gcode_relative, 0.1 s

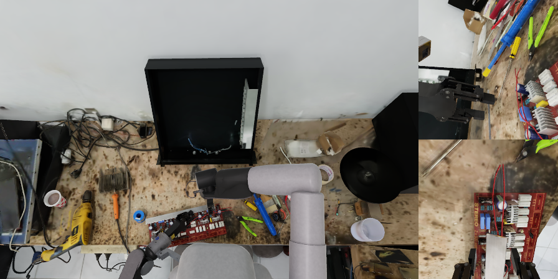R 317 29 106, -14 2 -99, -96 -24 13, 45. L 285 100 98, 71 -65 -27, -43 -9 -90, 3. Camera 70 26 1221, 45 0 -89, -1 -100 0

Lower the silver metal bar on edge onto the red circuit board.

T1 G91 G1 X-7.8 Y-2.1 Z-1.5 A1.3 B0.0 C0.3 S40.7
T2 G91 G1 X-6.3 Y-0.6 Z0.3 A-1.1 B4.1 C0.3 S0.0
